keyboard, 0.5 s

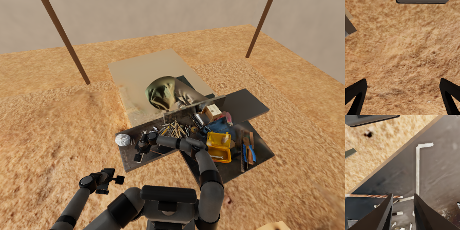R -193 1016 490, -2 100 -2, -96 -2 26, 26. L -370 962 264, 0 100 1, -6 1 -100, 89. Camera 1102, 0 77 64, 100 -1 0

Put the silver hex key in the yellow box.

R> a22 f4 i1 q3 l1
